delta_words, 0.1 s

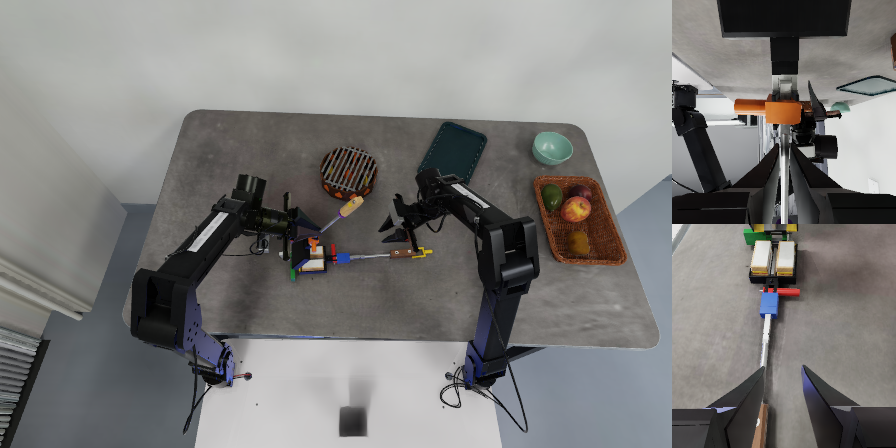R 149 903 473, -65 74 -14, -15 5 99, 30. L -30 790 424, 88 47 5, -4 -3 100, 7. Camera 979, 2 87 49, 100 -2 0

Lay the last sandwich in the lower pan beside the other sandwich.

R right 37 near 2 tipnear 1 ccw 1 tipleft 2 open 1 L right 19 down 10 away 3 tipnear 1 ccw 1 tipleft 7 close 7
